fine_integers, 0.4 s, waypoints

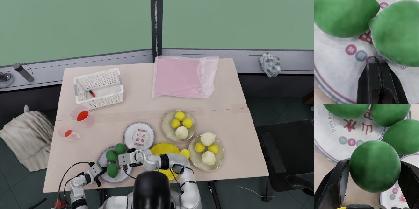R 220 131 78, 11 54 -83, 96 16 23, 57. L 178 259 15, 50 -62 -60, -79 -61 -3, 0. Camera 22 -19 1097, 44 1 -90, 0 -100 -1
22012,13103,7808,-17274,-21801,-7438,5702,17826,25927,1519,22524,-11324,11508,0

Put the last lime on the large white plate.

19808,16189,4266,-16617,-21832,-6836,3514,17152,25994,573,22830,-10949,10929,0
